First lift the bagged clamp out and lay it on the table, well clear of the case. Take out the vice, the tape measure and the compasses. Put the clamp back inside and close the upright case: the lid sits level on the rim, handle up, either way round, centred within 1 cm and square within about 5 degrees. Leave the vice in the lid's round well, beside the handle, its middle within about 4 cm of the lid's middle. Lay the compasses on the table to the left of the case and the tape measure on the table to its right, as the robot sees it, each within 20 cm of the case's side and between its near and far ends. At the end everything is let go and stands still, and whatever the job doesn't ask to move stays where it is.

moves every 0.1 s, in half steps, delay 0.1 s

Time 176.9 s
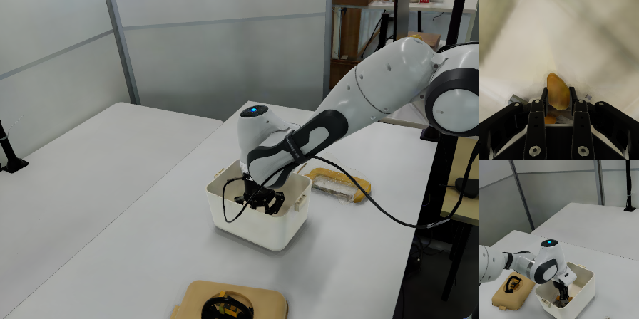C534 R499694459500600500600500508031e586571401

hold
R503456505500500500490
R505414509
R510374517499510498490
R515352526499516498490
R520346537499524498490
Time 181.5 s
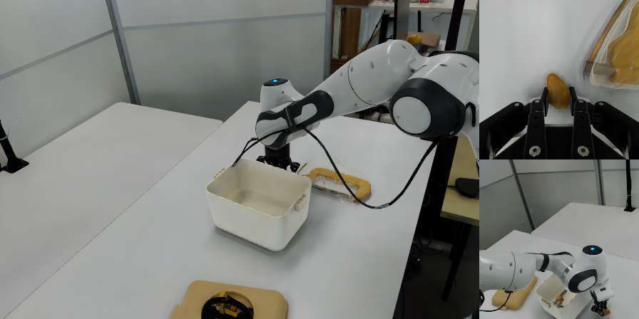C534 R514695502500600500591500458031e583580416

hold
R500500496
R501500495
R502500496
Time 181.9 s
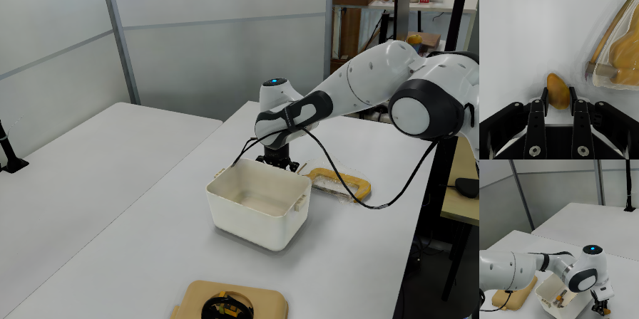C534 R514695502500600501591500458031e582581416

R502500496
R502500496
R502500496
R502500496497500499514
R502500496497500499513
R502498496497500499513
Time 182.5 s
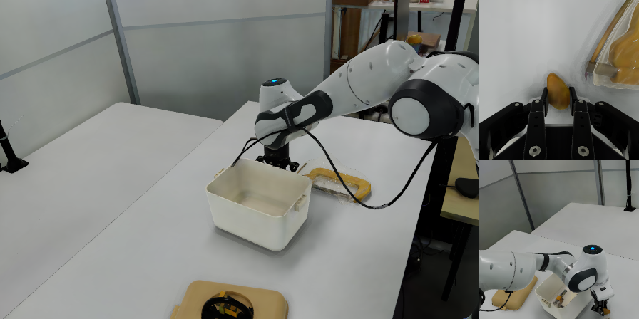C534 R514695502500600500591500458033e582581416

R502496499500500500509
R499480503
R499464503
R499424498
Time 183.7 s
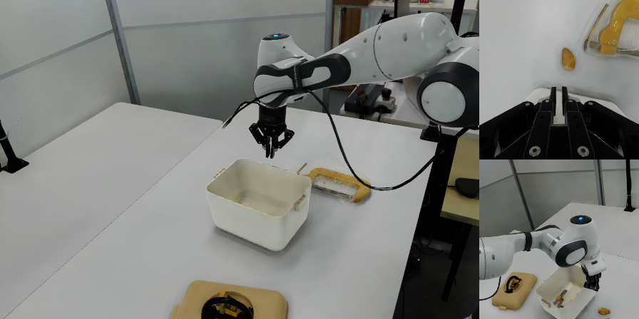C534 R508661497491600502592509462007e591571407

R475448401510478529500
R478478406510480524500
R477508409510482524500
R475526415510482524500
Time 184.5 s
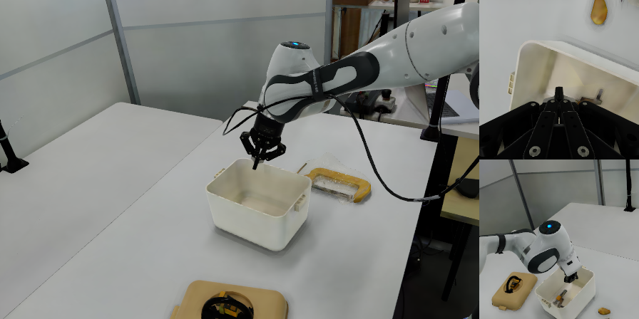C534 R496658475468595504592532477000e601563395

R487548431514484524500
R488550433514484524500
R491550438513484522500
R493556441514484520500
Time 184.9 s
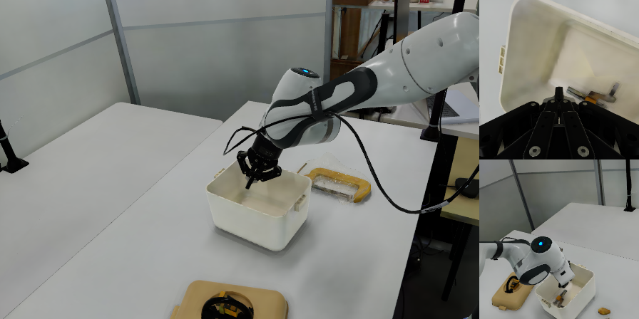C534 R490667465457590504589543484000e601562393

R494558450514486520500
R493560460515486517500
R499546475513490511500
R501542486512494505500
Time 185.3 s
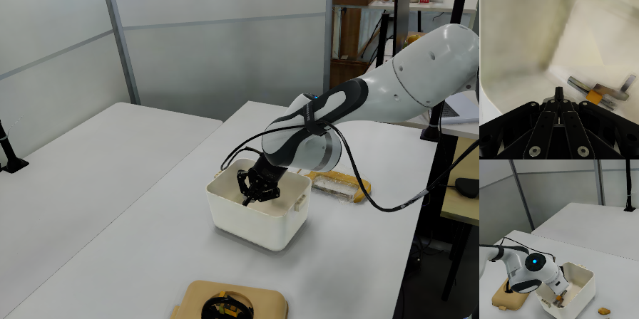C534 R487676457447585502584552490000e599563393

R500536493513496502500
R500534496512498500500
R501532497512498500500
R502526499510498501500
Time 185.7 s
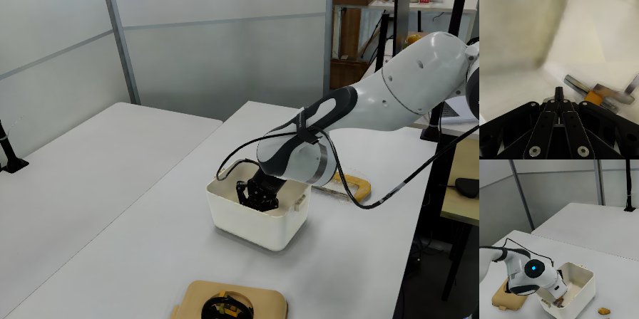C534 R486682454446584503584554491000e595564394

R503522501510498501500
R502518503510498501500
R500514504510498501500
R500514504510498501500
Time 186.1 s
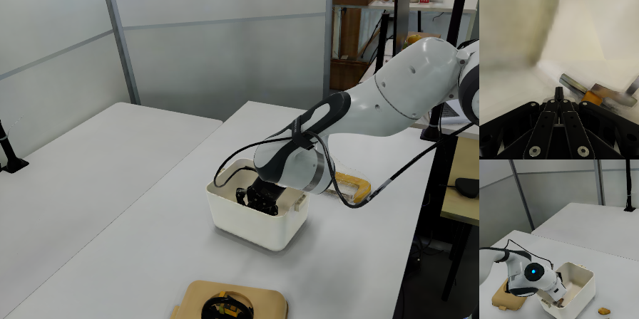C534 R485686452446584503584554491000e593565395

R500510507510498501500
R501506509510498501500
R503502512509498499500
R504498514509498499500
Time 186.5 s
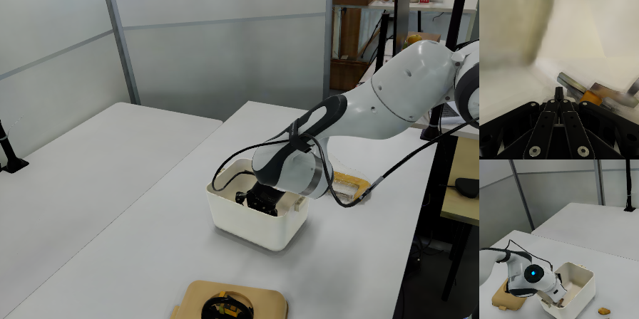C534 R485688451446584502584554492000e592566395

R504496514510498501500
R504496514510498501500
R504498511507500500500
R506500506
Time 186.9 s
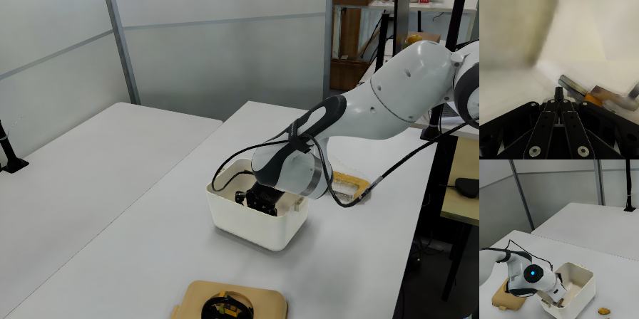C534 R485687453446584504584554493000e592566395

R504502502
R504502500
R503500498
R503500498
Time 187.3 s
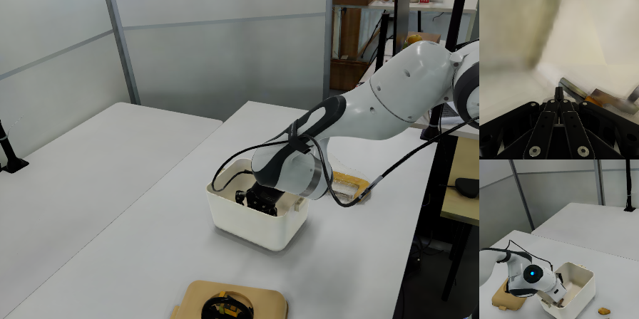C534 R485688453446584506584554494000e592566396

R503500498
R503500498
R503500498
R503500498
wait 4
R498502497
R495506496
R494512497
R495518499
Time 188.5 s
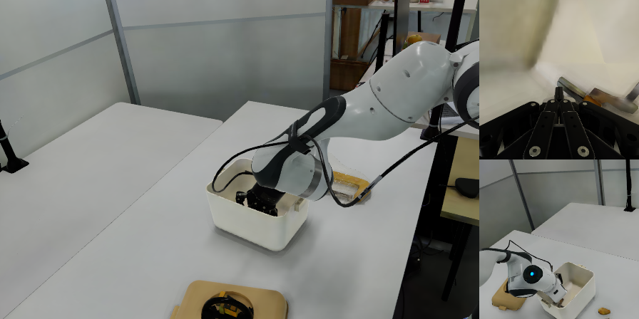C534 R485688453446584506584554494000e591566396

R496518500
R497522502
R496524505
R494520506
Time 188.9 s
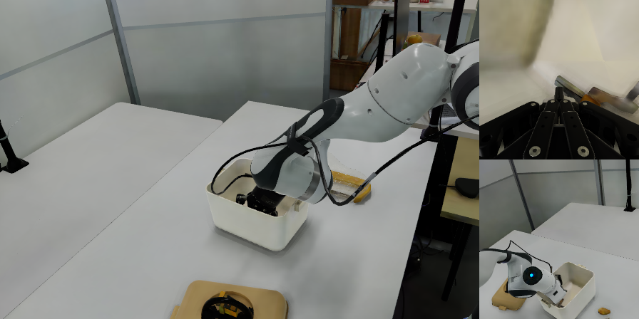C534 R485690452446584506584554493000e591567396

R494514506
R492508507
R490504506
R490504506
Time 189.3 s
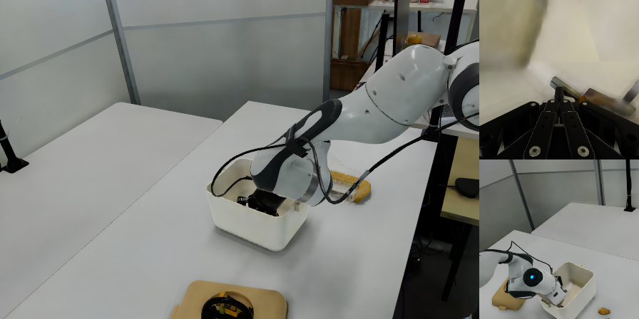C534 R486691452446584506584554494000e590567397

R490504506
R490504506
R490504506
R491504505
R495504503
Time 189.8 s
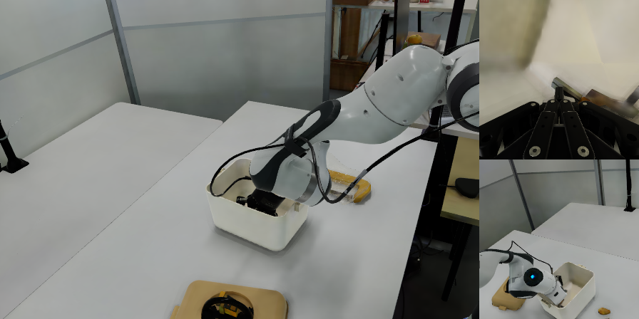C534 R485692453446584506584554494000e590568397

hold
hold
hold
hold
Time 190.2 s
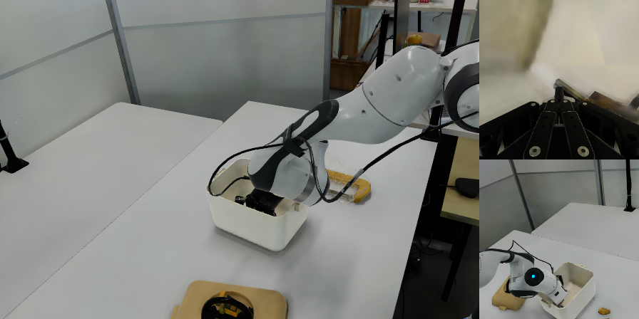C534 R484692453446584506584555494000e589568397

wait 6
R505502501504498495500
R509502507509498492500
R511502510513500490500
R513502511515502489500
R514502508511502491500
R514502504505502493500
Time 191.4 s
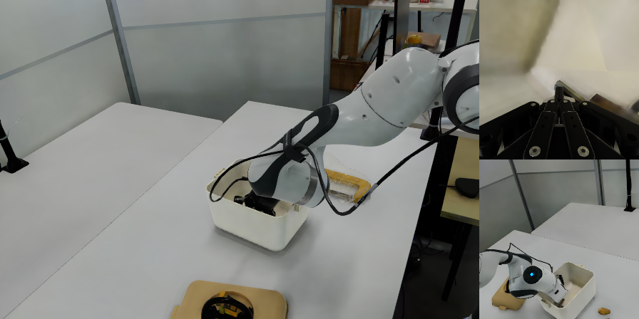C534 R484692454448585510585552498000e588568397

R514502501501502495500
R514502501
R514502501
R514502501
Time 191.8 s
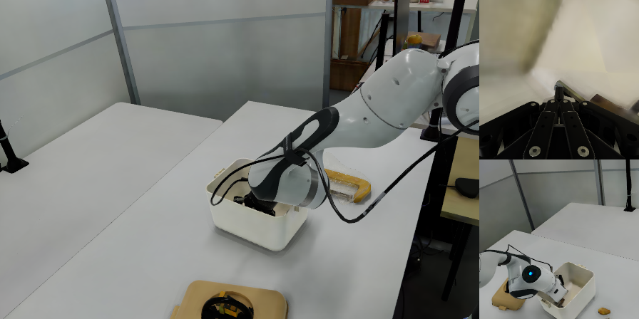C534 R484692455449585511586552499000e588568397

R513502499
R512502497
R511502496
R511502496
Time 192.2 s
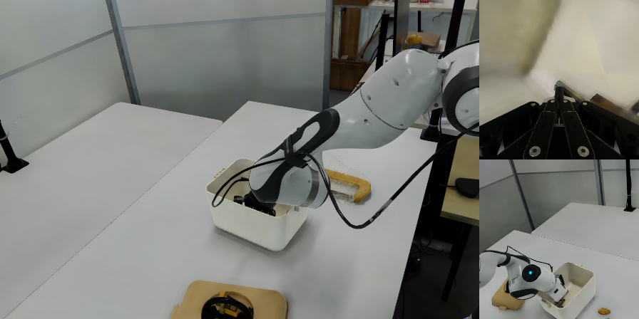C534 R485692455450586512586551499000e588568396

R509502495
R508502493
R506502494
R503502494
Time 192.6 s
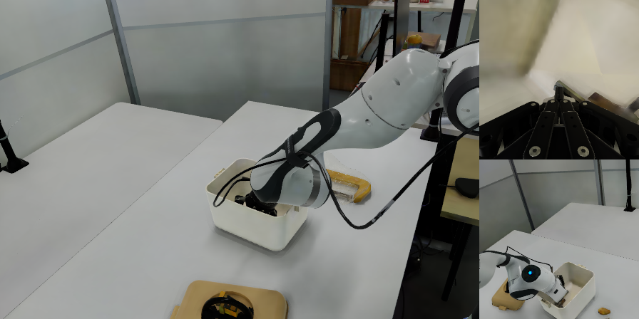C534 R485692455450586512586550498000e588568396

R501502495
R501502495
R500502496
R500502496
R500502496
R500502496
R500502496
R500502496
R500502496
R500502496
R500502496
R498472497
R498442497
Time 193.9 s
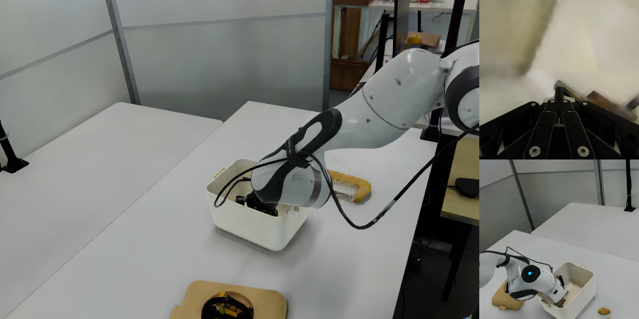C534 R486692455450586512587550498000e589568396

R501440497499486498500
R498440501501472497500
R497446506502460499500
R495452515503454498500
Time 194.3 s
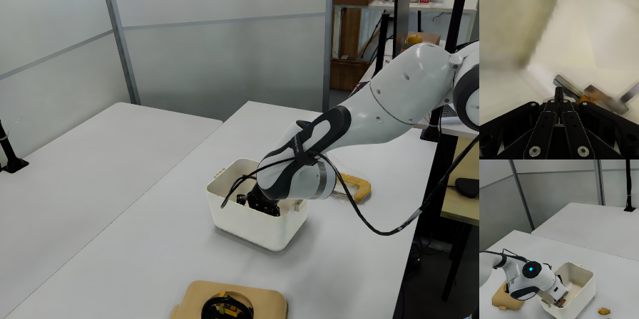C534 R488689453454588506589546504000e591566395

R490456522503450498500
R483456526503448498500
R478456527504446500500
R477456528504446500500
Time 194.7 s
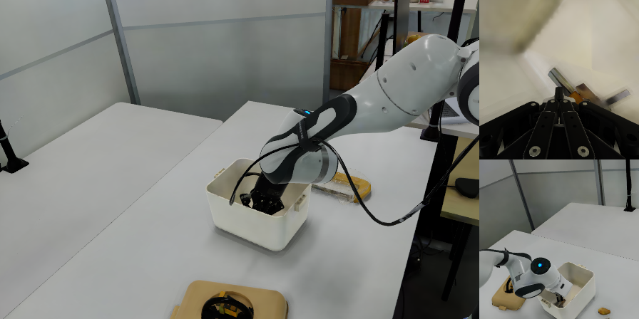C534 R492688453458591495588542525000e594565396

R475460529504446500500
R472464531506446499500
R471468533506448499500
R469472534504448500500
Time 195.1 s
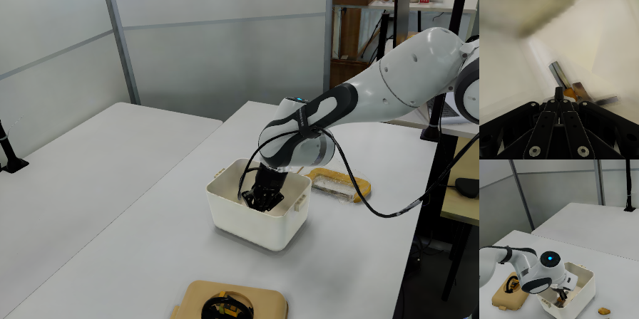C534 R494686453465592484580538547000e594566397

R467472535504446500530
R468472537504446500530
R467472538504446500529
R466472536503446501516
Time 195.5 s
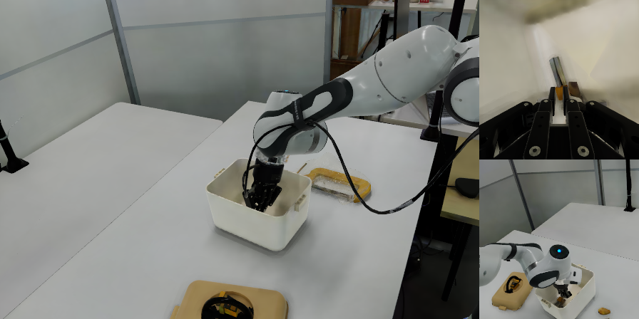C534 R495685454475594477568534565020e592567400

R466472536503446501500
R466472536503446501500
R462474534504460502500
R457476530503474505500
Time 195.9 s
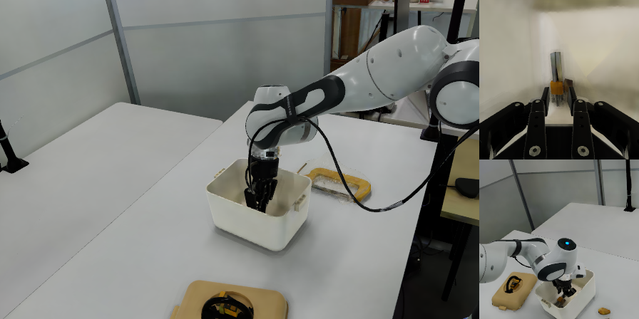C534 R497684455486595471551532580030e589570403

R457478525502484508500
R459476524503490510500
R460476523503492510500
R459474522503494510500
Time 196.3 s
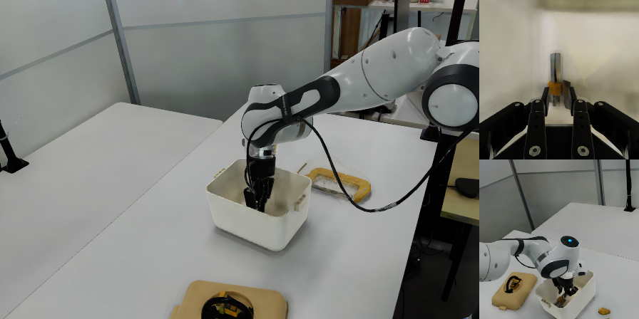C534 R496684456489595470546531583030e588571405

R464476519502494508500
R471480514501496506500
R480488509
R489494504
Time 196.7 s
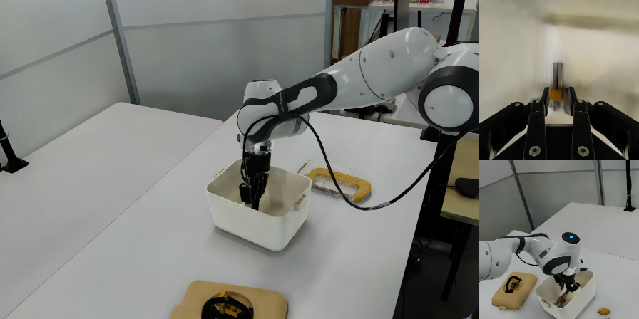C534 R493682458487595471543532585030e587572406

R496498500
hold
R502500496
R502500496
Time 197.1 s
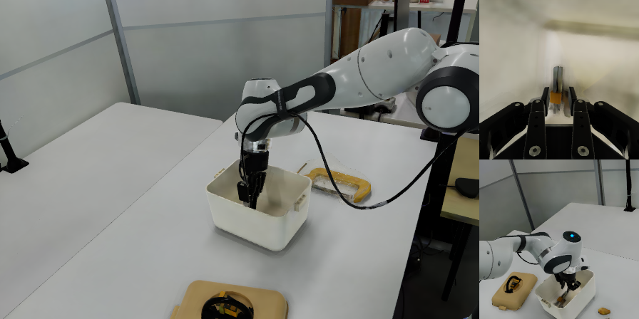C534 R491681459486595471543532585030e586573407

R502500496
R502500496
R502500496
R502500496
R502500496
R502500496
R503514489498508501500
R505528481498514501500
R501540478501514502500
R496542481501512502500
R493538483503510501500
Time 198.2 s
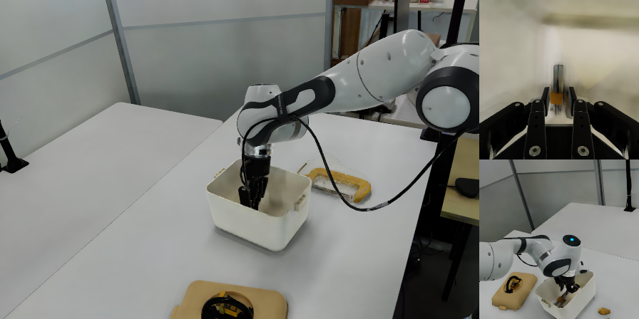C534 R492685457486594470545533583030e586573406

R488532488504508502500
R487526494504508502500
R486524496504506502500
R487522498503506501500
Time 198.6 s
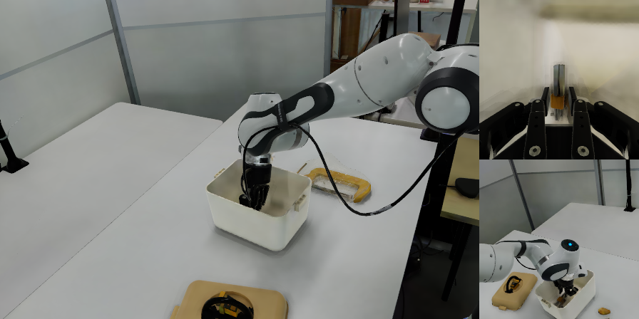C534 R492689455485594470546533583030e585573406

R487522498503506501500
R486522496504506502500
R486520496504506502500
R487516498504506502500
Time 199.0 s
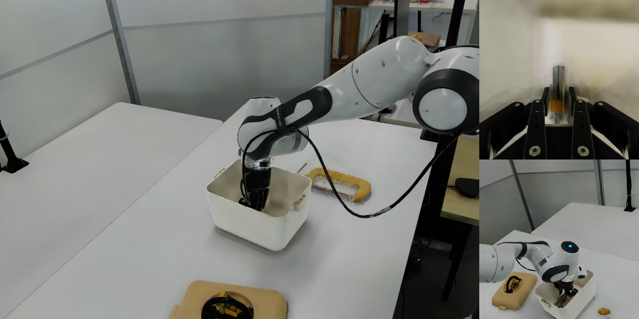C534 R492692454485594470546533582030e585574407

R488510500504506502500
R489506502504506502500
R490504503504506502500
R489504502503506501500
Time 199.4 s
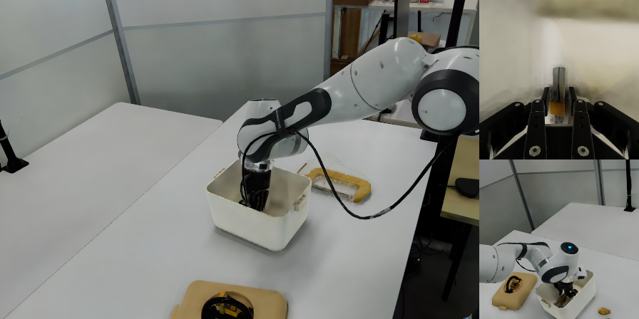C534 R492693454485594471546533582030e584574407

R494504501
R496504500
R499504503
R502502503
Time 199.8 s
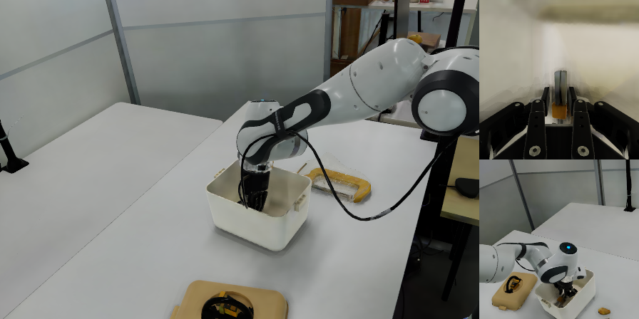C534 R490693453484595472548533582030e584574407

R502502503
R502502503
R502502503
R502502503
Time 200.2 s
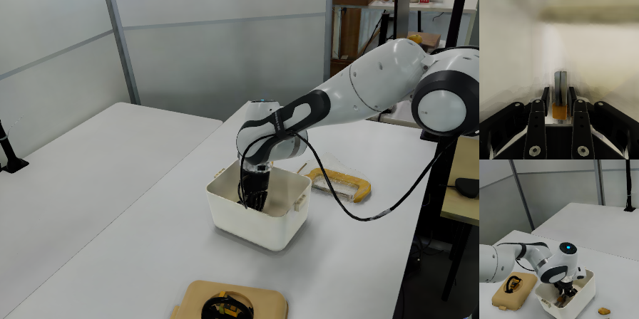C534 R490693454484595472548533581030e584574406

R502502503
R502502503
R502502503
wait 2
R502502499500498500470
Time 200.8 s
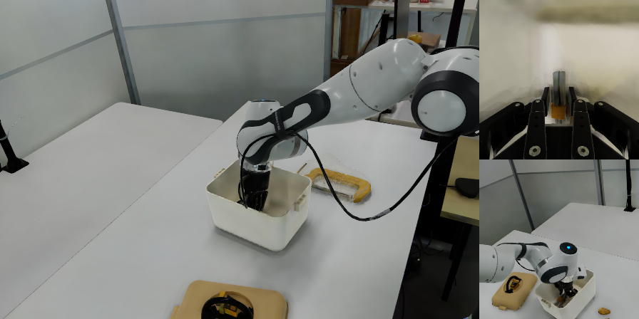C534 R490693454484595472548532581030e584574406

R502502499500498500470
R502502499500498500471
R499500498500498500485
R499500498500498500485
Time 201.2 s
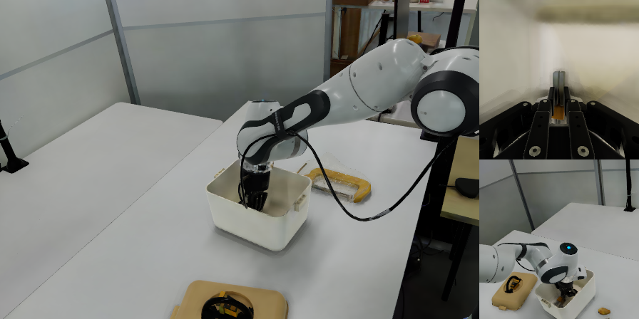C534 R491693454484595472548532581016e584574406

R499500498500498500485
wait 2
R498456501
R499412503
R498370508
R503340512
R506326518
R508328518
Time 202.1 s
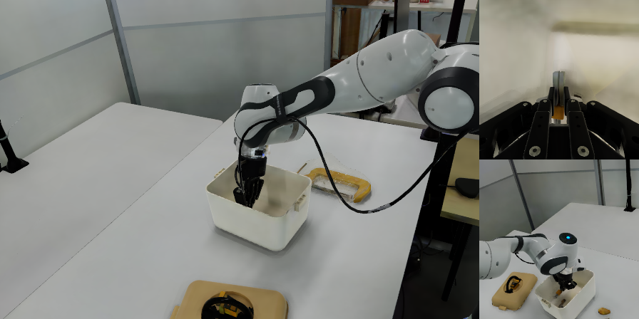C534 R489680455483594471546533582016e586572405

R493340504
R477354488
R458398464
R443436446
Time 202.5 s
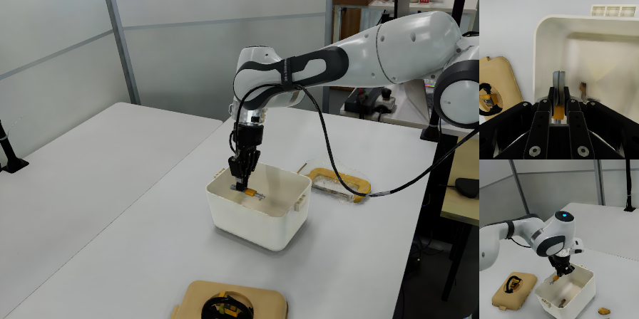C534 R486658456483594471546533582016e590569402

R439466436
R437490432
R437506435
R436514442
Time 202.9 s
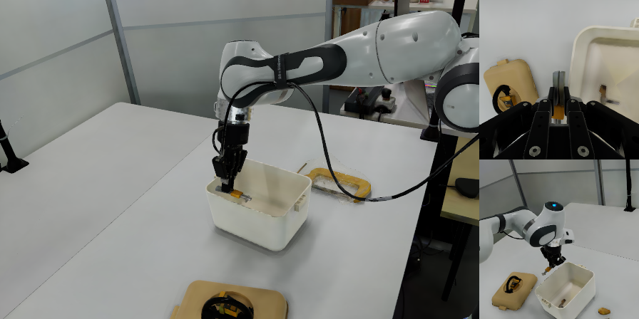C534 R478653445483594471546534582016e588569400

R434524446
R435530448
R436532450503506501490
R443544454503506501490
